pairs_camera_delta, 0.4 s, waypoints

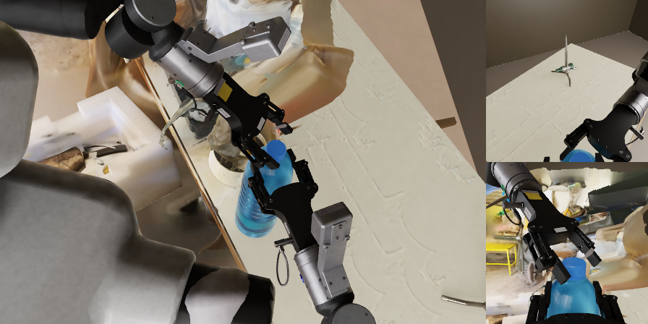R 48 4 718, -37 -86 36, 92 -29 26, 53. L 51 -27 695, 68 58 44, -37 80 -48, 60. Camera 851, 10 -49 -87

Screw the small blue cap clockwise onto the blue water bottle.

R: position x=+0 y=+0 z=+0 grip=-38 | L: position x=-3 y=+9 z=-7 rotation rx=+1.0 ry=-8.4 rz=-15.1 grip=+1
